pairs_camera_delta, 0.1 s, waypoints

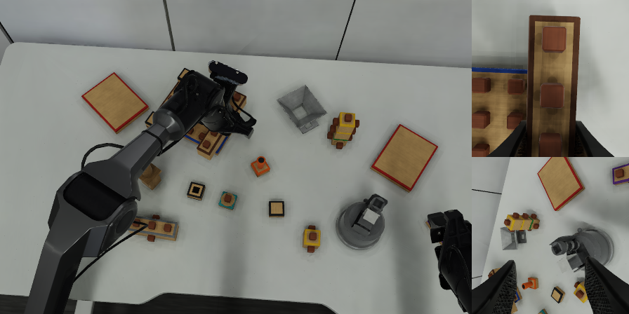R 306 116 695, 3 -36 93, 30 89 33, 51. L -30 -72 994, 13 16 98, 87 45 -19, 31. Camera 943, 0 -40 -92

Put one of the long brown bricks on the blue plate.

R: position x=+1 y=+0 z=+0 rotation rx=-0.2 ry=-0.2 rz=+0.2 grip=+1 | L: position x=+0 y=+4 z=+3 rotation rx=-0.3 ry=-0.2 rz=+0.0 grip=-31
